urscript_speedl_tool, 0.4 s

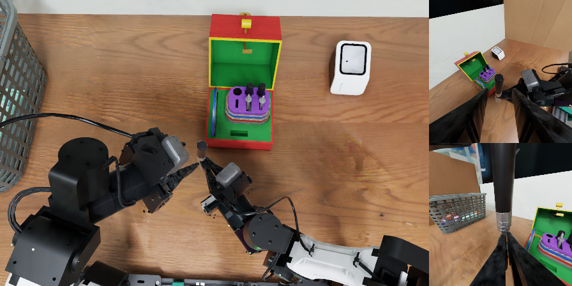R -27 671 210, -58 -7 81, 82 0 58, 5. L -53 562 185, 73 42 54, 56 8 -82, 39. Camera 893, -1 94 35, 100 1 0

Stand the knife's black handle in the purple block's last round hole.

speedl(in_tool([0.000, 0.001, 0.000, 0.00, 0.00, 0.00]), a=5) # right
rq_move(255) # right
speedl(in_tool([-0.002, 0.003, 0.045, 0.02, 0.00, 0.01]), a=5) # left
rq_move(144) # left
